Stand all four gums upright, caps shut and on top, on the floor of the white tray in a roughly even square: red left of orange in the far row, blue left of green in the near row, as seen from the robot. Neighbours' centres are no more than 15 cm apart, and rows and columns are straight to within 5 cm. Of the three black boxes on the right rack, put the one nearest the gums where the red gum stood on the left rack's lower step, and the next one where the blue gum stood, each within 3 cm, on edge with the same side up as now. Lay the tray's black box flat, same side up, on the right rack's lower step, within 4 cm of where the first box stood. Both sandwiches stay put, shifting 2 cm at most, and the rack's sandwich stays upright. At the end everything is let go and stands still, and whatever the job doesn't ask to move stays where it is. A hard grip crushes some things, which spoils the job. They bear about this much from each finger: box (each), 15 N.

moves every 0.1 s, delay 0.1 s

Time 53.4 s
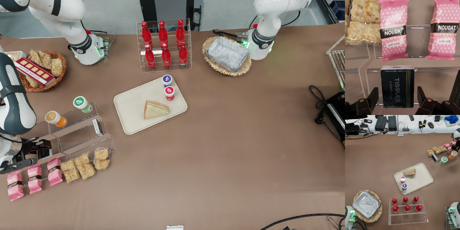C567 R342706300495599513405500468068e359584398

R495468498
R491450497
R473437494504503500500
R456432491507507501500
R442445486510510501488
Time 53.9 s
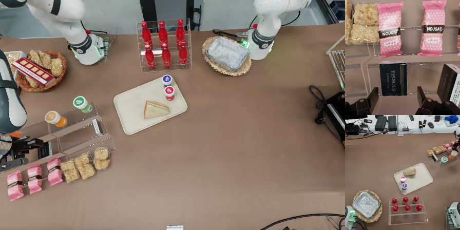C567 R338695299494599513405499470068e358583399

R436461482511511501488
R446489480510509501491
R458512479508505500500
R477525482505502500500
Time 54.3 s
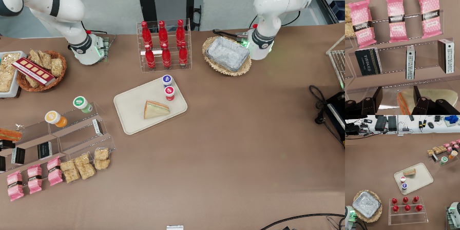C567 R319681297494598521402499481055e353587396

R491526486504500499500
R500515491503499499500
R502504493
R503496494
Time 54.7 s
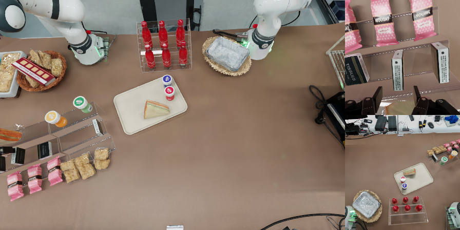C567 R315690295494597525402499483055e351594390

R503493496
R503494497
R504496499
R503498498
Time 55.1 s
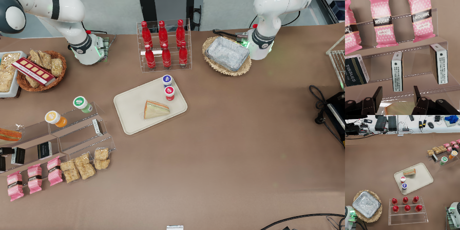C567 R315689294494597525402498483055e350595389

R503500498
R502501498
R501502499
hold
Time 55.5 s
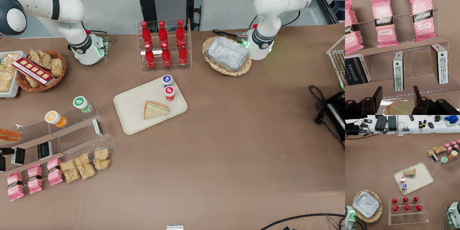C567 R315688294494596526402499482055e350596389

hold
hold
hold
hold
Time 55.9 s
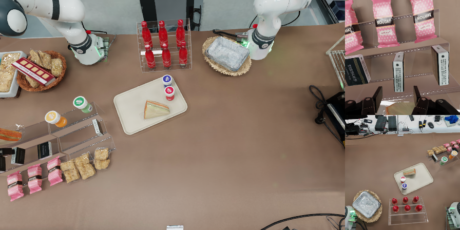C567 R315689293494596526402499481055e350597388

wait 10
R501506497
R501513494
R501526494
R500538494
